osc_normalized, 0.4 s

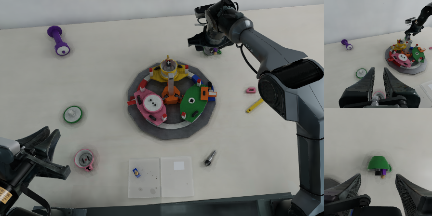R 529 -169 65, 35 -10 -93, 5 -99 12, 70. L 174 247 238, 87 -27 -41, -31 -95 -2, 20. Camera 2 0 695, 43 2 -90, -4 -100 -4

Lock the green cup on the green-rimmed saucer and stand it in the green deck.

[0.032, -0.005, -0.055, 0.000, -0.001, 0.004, -0.42, 0.000, 0.000, 0.000, 0.000, 0.000, 0.000, 0.60]
